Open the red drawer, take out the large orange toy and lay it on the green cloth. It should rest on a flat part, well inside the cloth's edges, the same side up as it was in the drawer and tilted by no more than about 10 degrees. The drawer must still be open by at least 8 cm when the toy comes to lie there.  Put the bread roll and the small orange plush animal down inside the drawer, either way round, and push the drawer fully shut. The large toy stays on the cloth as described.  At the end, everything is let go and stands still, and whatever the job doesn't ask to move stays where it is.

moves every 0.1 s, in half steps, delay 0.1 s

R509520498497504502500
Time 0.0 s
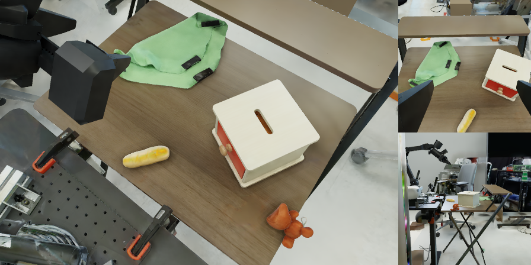C563 R472566312550562561578498438087

R519540495496508505500
R535570493494514509491
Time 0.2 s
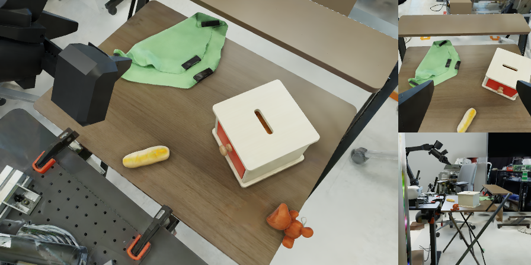C563 R473569312550563560578499437086

R544588492491518512491
R551604491489522516490
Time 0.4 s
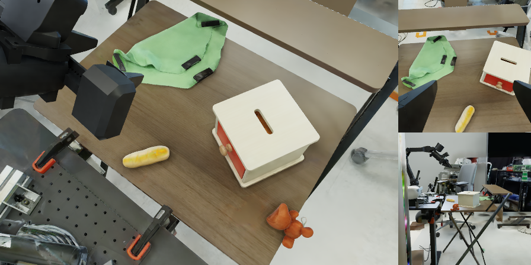C563 R478579311551567554573500432074

R554612489489524516495
R559614488489524516490
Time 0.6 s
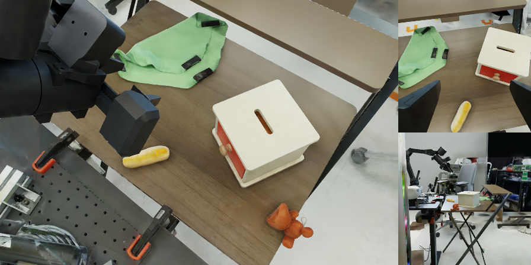C563 R482587310551571549569501427069

R557614489488524514500
R556616488488524514490
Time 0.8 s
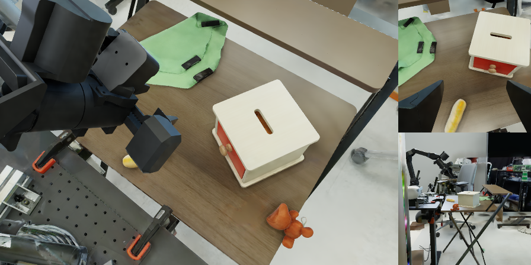C563 R488598309551575542562502422062

R556616488489524516500
R553606490491522514491
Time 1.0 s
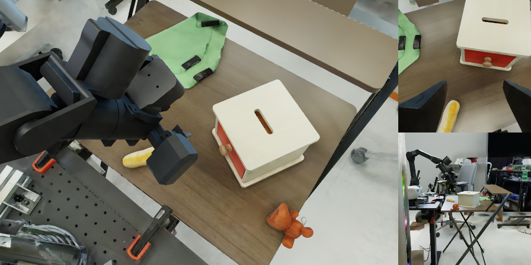C563 R494613308549581533554502416052

R548596491490520513500
R538572494492514509494
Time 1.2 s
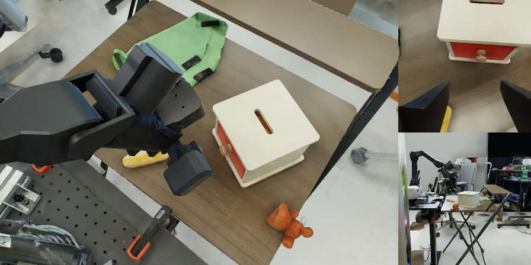C563 R499623307548584526547501412046

R529552495495510506500
R514524499498506504500
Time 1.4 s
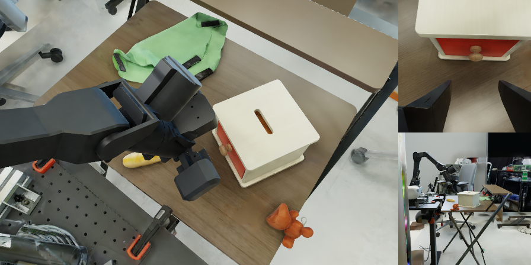C563 R501628306546585523545500411046

R506506501
hold
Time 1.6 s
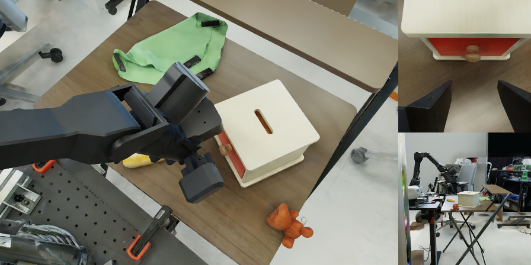C563 R503630306546586522543500410047

hold
hold
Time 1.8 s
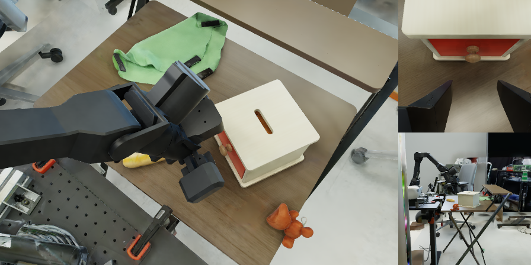C563 R503630306546586522543500410046

hold
R518516507
R535534513
R547544519
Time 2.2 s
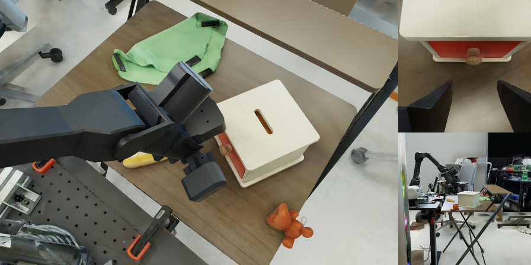C563 R505632307546586522542500409046

R549548521500500503500
R535538516
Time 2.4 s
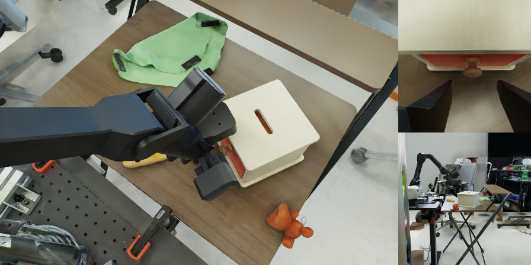C563 R509637308546586521542500409046

R521526511
R509514506500500500468
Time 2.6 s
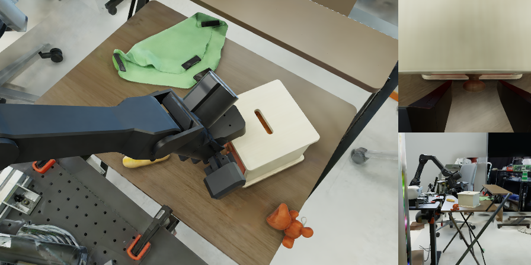C563 R513641310545587521542500409046

R505506504500500500468
R503502500500500500482
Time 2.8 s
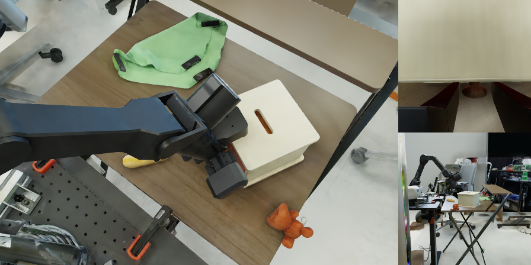C563 R513642310545587521542501409026

R501502502500500500495
R481502492500500500495
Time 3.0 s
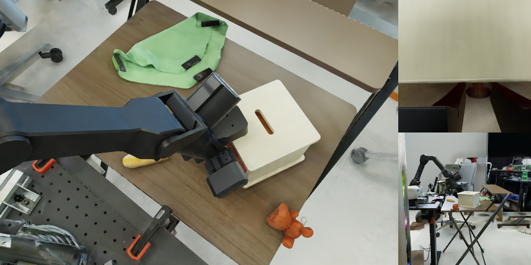C563 R513642310545587521542501409020

R461502482500500500495
R441504472500500500505
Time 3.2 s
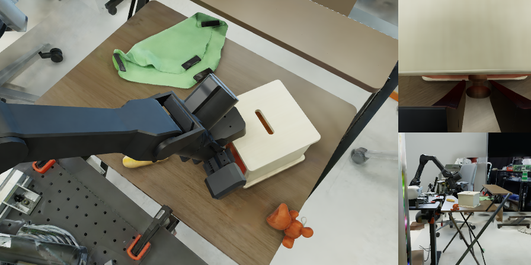C563 R510642309545587522542501409020

R433504468
R428504465
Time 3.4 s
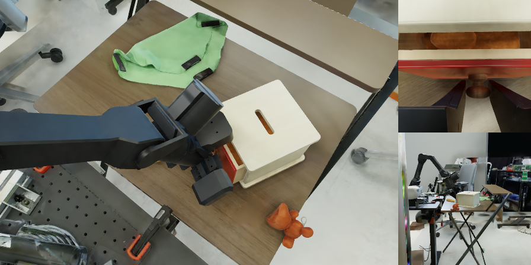C563 R505642307545587522542501409020

R428504465
R435502471
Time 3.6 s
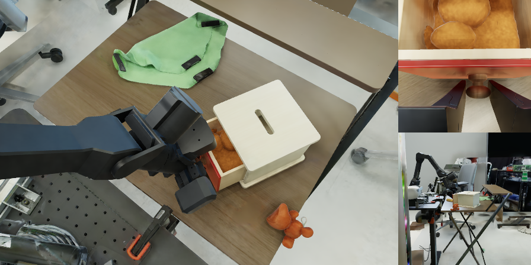C563 R498642303545586522542501409020

R443502475
R461502482
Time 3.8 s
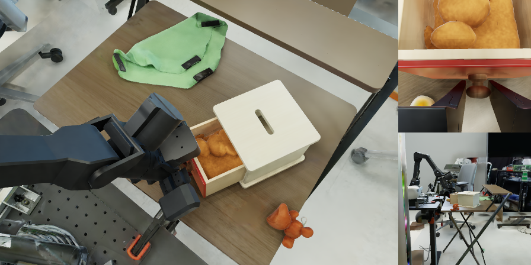C563 R492642300545586522542501409020

R474504489
R486500495500498500539
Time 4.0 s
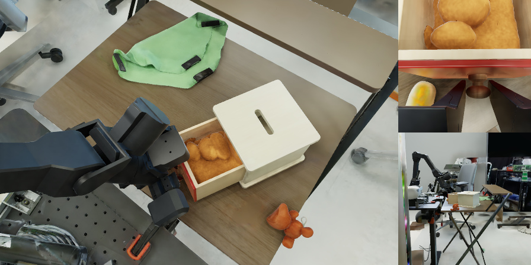C563 R489642299545586521542501409020

R491502494500498500539
R496500498500500500527
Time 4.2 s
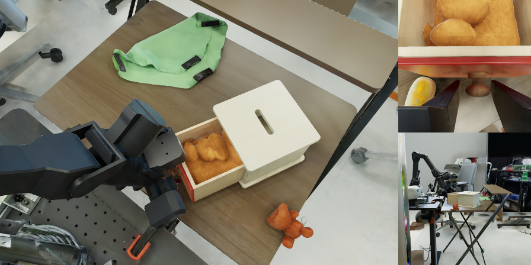C563 R488642298545586522542500409042

R499500498500500500505
hold
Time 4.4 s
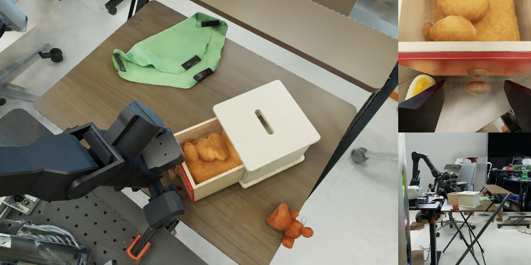C563 R487642298545587522542500409058

hold
hold
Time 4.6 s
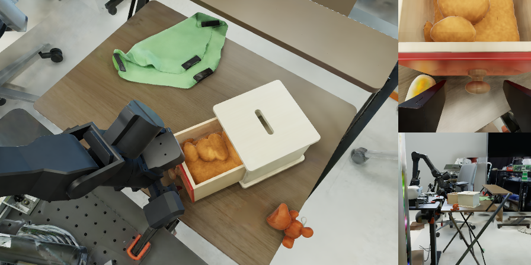C563 R487642298545586522542501409059

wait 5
R496478498
R492456496
R498422501496500505500
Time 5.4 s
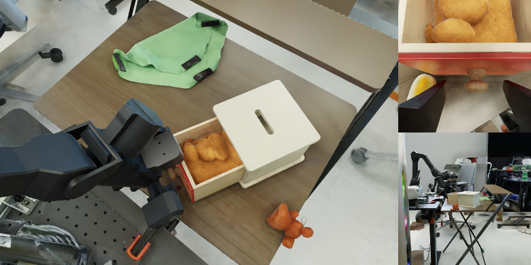C563 R487640298545587522543501409059

R505402504494500512500
R539422518490500520500
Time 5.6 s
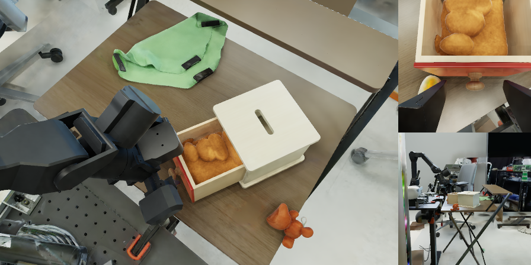C563 R487631298543588520543500410059

R569454531488500527500
R571484534490500520500
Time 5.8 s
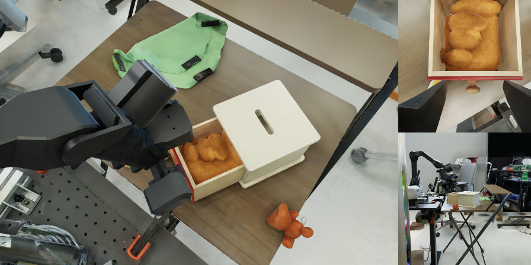C563 R492624300536592517542500409059

R555500526494498515500
R531506514498500507500
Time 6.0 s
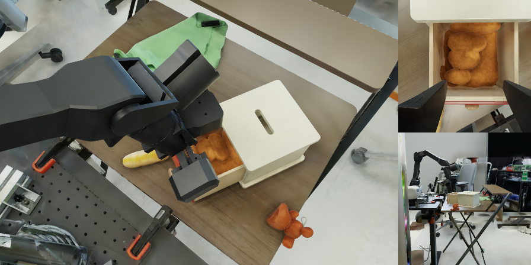C563 R498623303530594514542500409059

R512502503
hold
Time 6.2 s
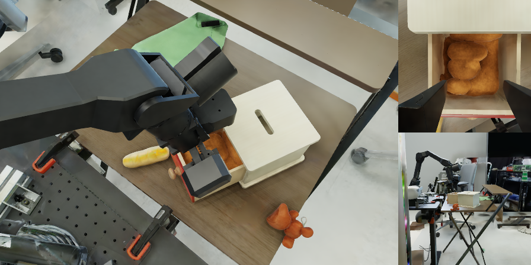C563 R501624304527595514543501410059

hold
hold
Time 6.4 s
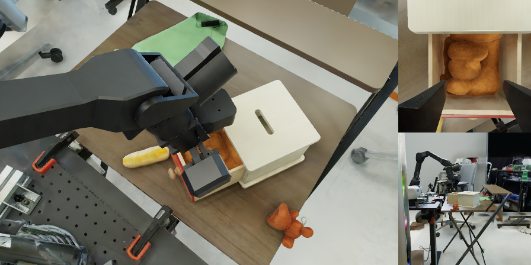C563 R501624304527595514543501410059

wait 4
R505520504
R514542505
R516556505
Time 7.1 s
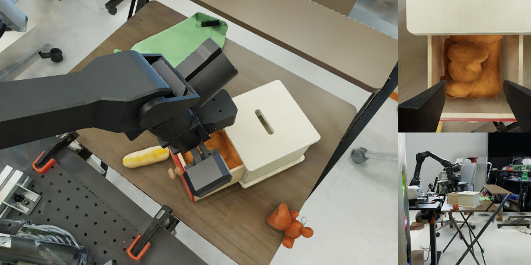C563 R502626305528595514543501410058

R518554504
R512542503
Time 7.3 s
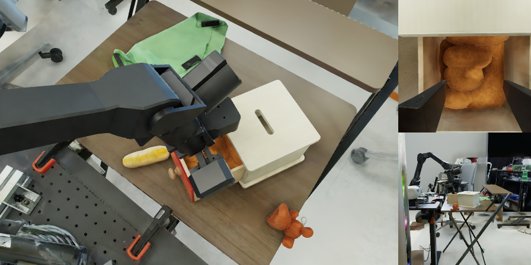C563 R504633305528595514542501409058

R508528504
R504514502499498498468
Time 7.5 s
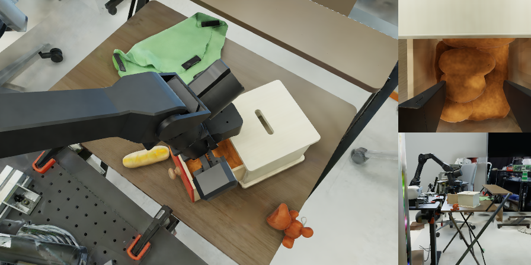C563 R505636306528595514542501409058

R502510499498498501468
R500504500500498500483
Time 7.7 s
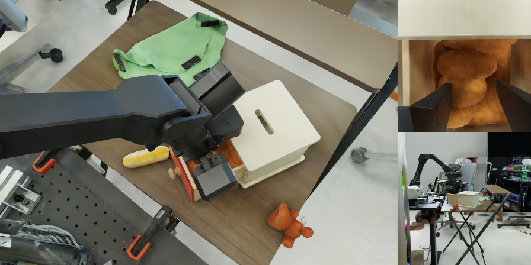C563 R505637306528595514543500410037

R499504498
R496496495504500492500
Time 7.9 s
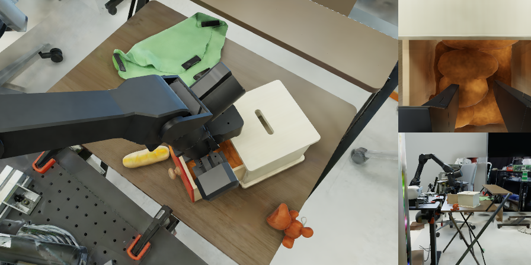C563 R505637306528595514543500410031

R495486494508500481495
R494484495514500472505
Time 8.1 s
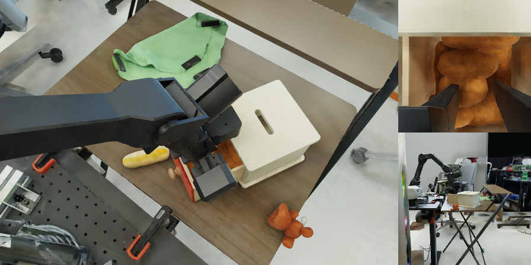C563 R504636305533593516543501410031

R492486496516500468500
R491488494516500465500
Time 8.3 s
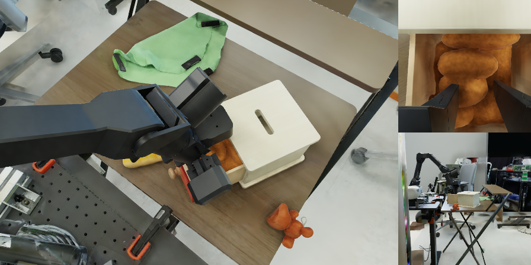C563 R504635305540589520543501410031

R492484496516500465500
R498478497512500476500
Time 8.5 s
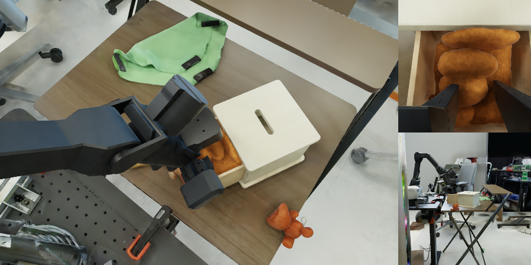C563 R503633305551582525543500410031

R499474498506500485500
R504466499496502505500
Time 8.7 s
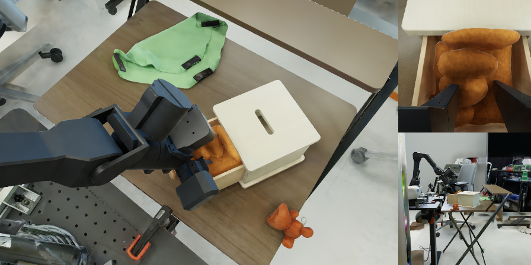C563 R503630304557577528543501410031

R502470499490500523500
R501460502486500531500
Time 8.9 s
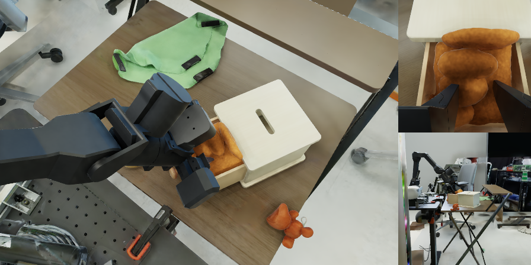C563 R503627304552582525543500410031

R501458502486500531500
R497446500492500519500
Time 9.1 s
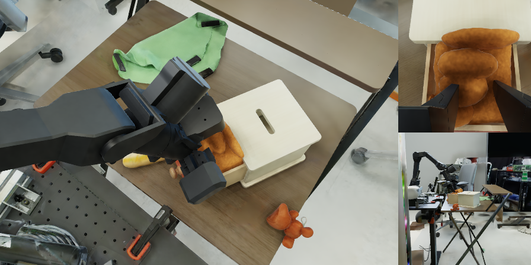C563 R503624305545587522543500410031

R495442496498500507500
R493442498
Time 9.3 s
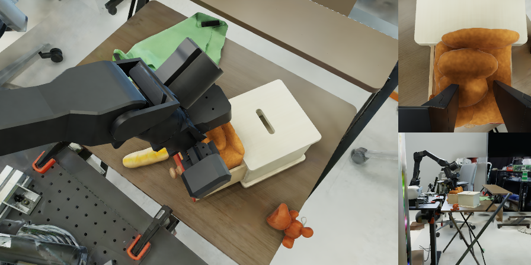C563 R503619304540590519543500410031

R493446498498500501500
R496468498
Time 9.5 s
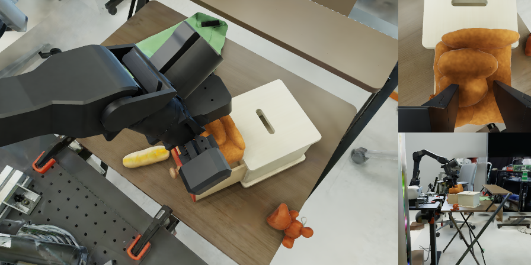C563 R502613304540590519543500410031

R499488498
R502500499
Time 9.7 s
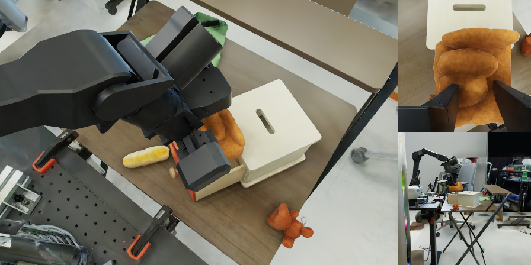C563 R502611304539590519543500410031

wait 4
R493500523500496500500
R488502547501494502500
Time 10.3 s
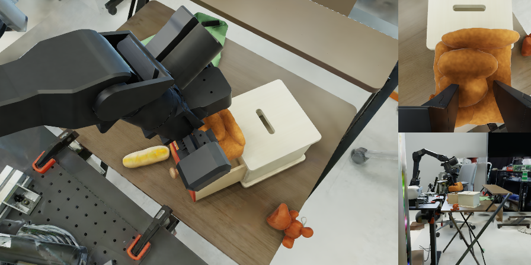C563 R502611305539590519544500410031

R481502580503490500500
R475500599503486500500
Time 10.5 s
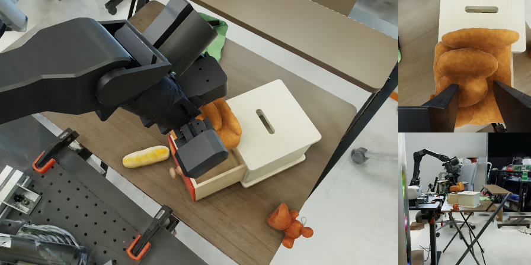C563 R500611312538590521547501412031

R471502617503484500500
R471500623506484501500
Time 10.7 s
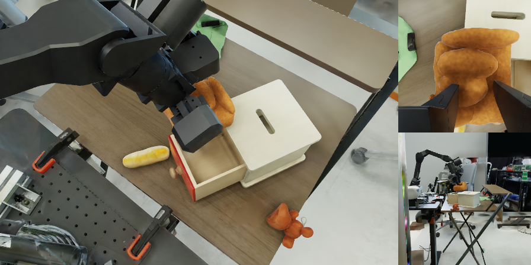C563 R498611321537590523551501414031

R470502626506484501500
R469504624503482500500
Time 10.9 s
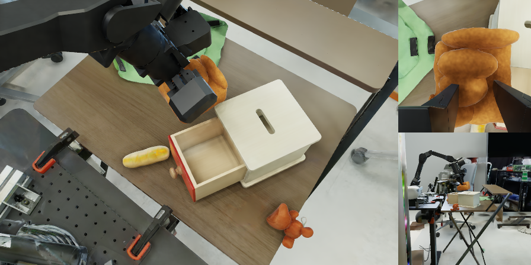C563 R495612334535590527555503417031

R469502627503482500500
R467504625504482502500
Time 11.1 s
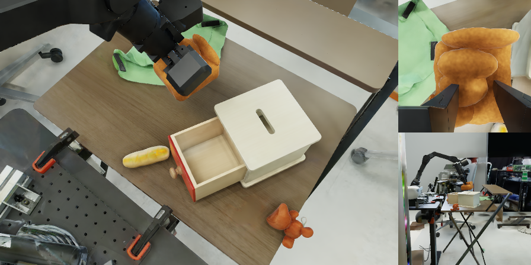C563 R491612346533589530561504421031

R468524620506484501500
R473544613503488500500
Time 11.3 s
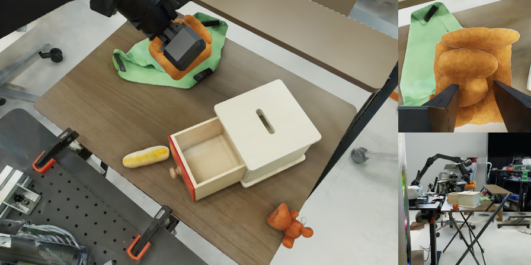C563 R488613359531589533565505424031

R478572593500490500500
R481584575503492500500
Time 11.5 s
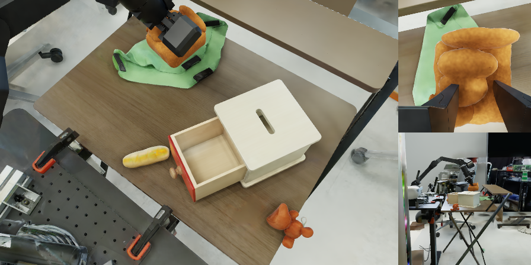C563 R485619370529589535569506427031

R494578548
R500562533
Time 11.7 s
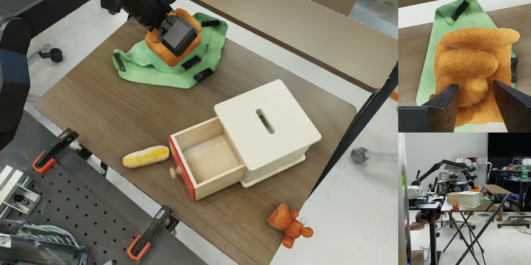C563 R483628376528589536570506429031

R505544519
R504536515
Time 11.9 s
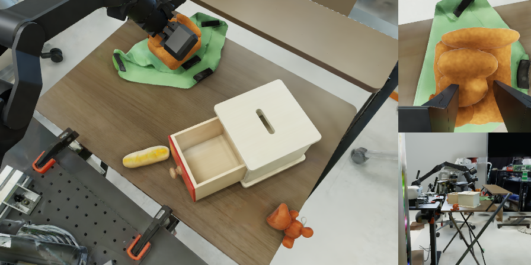C563 R484635379528589536570506429031

R502520506
R501506502
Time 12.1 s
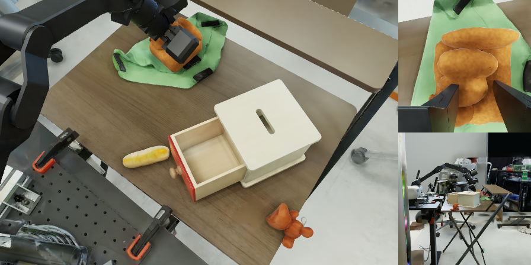C563 R484637379528589536570506429031

hold
hold
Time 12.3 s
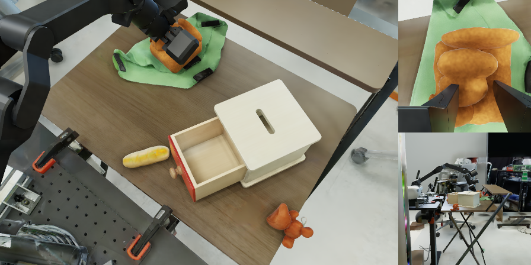C563 R484638379528589536570506429031

hold
R500478500502498499500
R501456502505498496500
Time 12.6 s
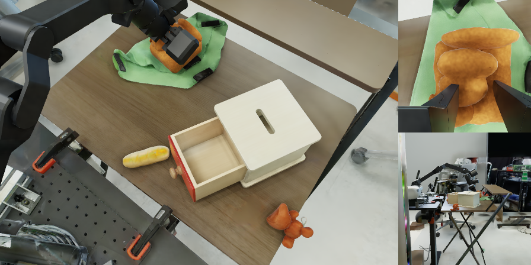C563 R484637379528589536570507429031

R506472508504488495500
R510502513502478493500
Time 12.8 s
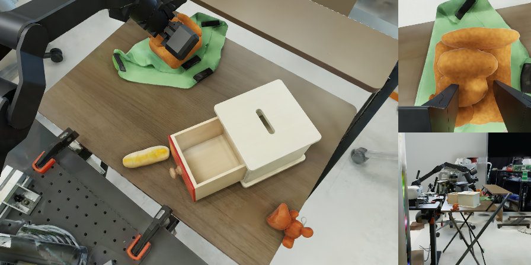C563 R484632380529587539572507431031

R507526512499484496500
R504532509
